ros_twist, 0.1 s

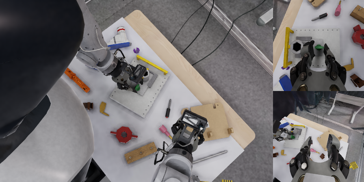R 373 -204 248, 80 37 -47, 41 -91 -1, 54. L 338 37 72, 28 -68 -68, -94 -35 -4, 29. Camera 142 -192 1115, 17 20 -96, 76 -65 0

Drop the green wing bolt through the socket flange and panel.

right_twist: {linear: {x: 0.000, y: 0.000, z: 0.000}, angular: {x: 0.00, y: 0.00, z: 0.00}}
right_gripper: {position: 0.054}
left_twist: {linear: {x: 0.002, y: -0.001, z: -0.029}, angular: {x: 0.00, y: 0.00, z: 0.00}}
left_gripper: {position: 0.023}
